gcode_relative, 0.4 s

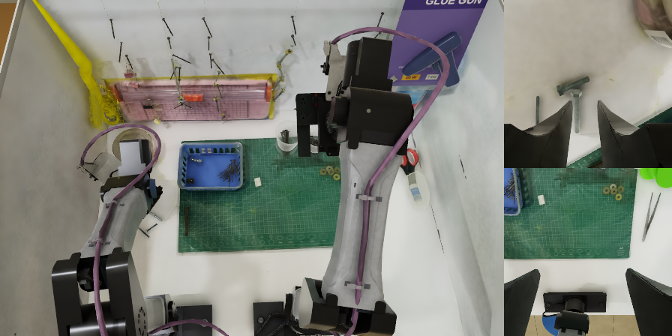R 275 -190 307, 45 0 -89, 0 -100 -1, 87. L 275 206 39, 30 36 -88, 82 -56 4, 25. Camera -26 -32 920, 40 -3 -92, -5 -100 1

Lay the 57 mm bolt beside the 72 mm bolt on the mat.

T2 G91 G1 X-0.1 Y-0.6 Z-4.9 A-0.1 B0.0 C0.0 S24.8
